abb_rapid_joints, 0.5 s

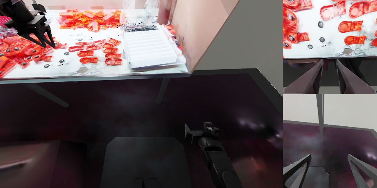R joints 41 9 -3 -116 -1 -3 19, 326 -262 -167, 83 -7 -55, 1 -99 14, 99. L joints 95 -59 -96 80 93 20 -88, 600 419 115, 1 0 -100, -1 -100 0, 36. Torso joints 160. Base. Camera 220 23 353, 50 1 -87, 0 -100 -1
T_ROB_R: MoveAbsJ [40.9,8.6,-3.0,-115.6,-1.0,-2.6,18.6], vmax, fine, tool0;
T_ROB_R: g_MoveTo 98.7;
T_ROB_L: MoveAbsJ [94.7,-59.0,-96.0,79.7,93.3,20.1,-87.9], vmax, fine, tool0;
T_ROB_L: g_MoveTo 35.5;
Set_torso [160.0];
Set_base [0.0,0.0,0.0];

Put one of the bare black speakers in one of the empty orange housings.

T_ROB_L: g_MoveTo 35.8;
Set_base [23.9,-1.2,0.0];
